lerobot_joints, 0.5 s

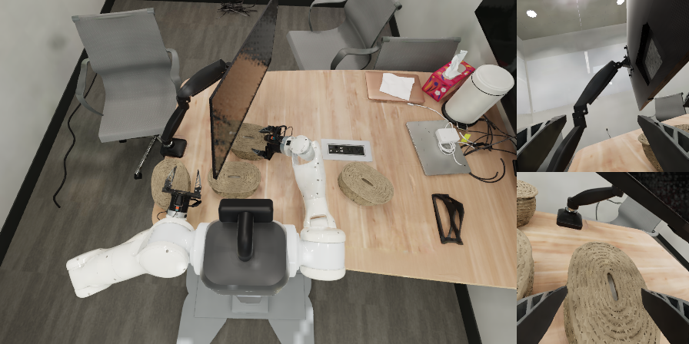R joints -67 -78 79 -89 -23 15 65, 534 -20 152, 45 74 -51, 89 -31 34, 79. L joints 118 -25 -57 -111 4 -43 61, 348 257 206, 92 -18 36, -8 -96 -26, 79. Camera -160 -29 1204, 46 0 -89, 3 -100 1
{"right_j1.pos": -66.7, "right_j2.pos": -78.0, "right_j3.pos": 78.6, "right_j4.pos": -88.8, "right_j5.pos": -23.4, "right_j6.pos": 15.3, "right_j7.pos": 64.7, "right_grip.pos": 100, "left_j1.pos": 118.4, "left_j2.pos": -25.4, "left_j3.pos": -57.5, "left_j4.pos": -110.8, "left_j5.pos": 4.2, "left_j6.pos": -42.7, "left_j7.pos": 61.3, "left_grip.pos": 100}

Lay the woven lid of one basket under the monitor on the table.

{"right_j1.pos": -51.1, "right_j2.pos": -79.7, "right_j3.pos": 70.0, "right_j4.pos": -69.9, "right_j5.pos": -23.5, "right_j6.pos": 18.6, "right_j7.pos": 72.9, "right_grip.pos": 100, "left_j1.pos": 118.4, "left_j2.pos": -25.4, "left_j3.pos": -57.5, "left_j4.pos": -110.8, "left_j5.pos": 4.2, "left_j6.pos": -42.7, "left_j7.pos": 61.3, "left_grip.pos": 100}
